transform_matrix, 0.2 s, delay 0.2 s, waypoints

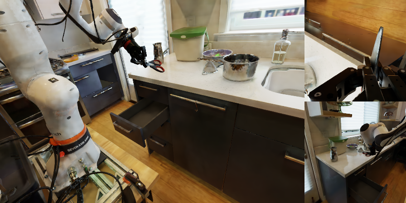R 483 22 133, 3 -65 -76, -17 75 -64, 6. Camera -94 -567 377, 61 61 -51, 65 -75 -14
matrix: -0.985 -0.171 0.030 0.483 -0.149 0.746 -0.649 0.022 0.089 -0.644 -0.760 0.133; gripper: 0.006

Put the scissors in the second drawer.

matrix: -0.960 0.280 -0.009 0.414 0.242 0.813 -0.529 0.102 -0.141 -0.510 -0.848 0.036; gripper: 0.000
